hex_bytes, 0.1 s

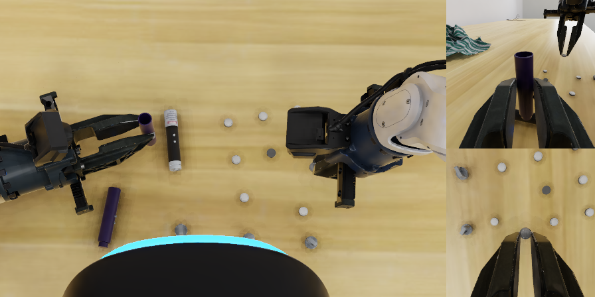R 103 790 231, -37 93 3, 7 0 100, 8. L -67 773 258, 95 0 32, 32 -1 -95, 12. Camera 842, 1 95 30, 100 -1 0

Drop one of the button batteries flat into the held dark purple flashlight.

8CD815771800800800F82800800800800800800FFF
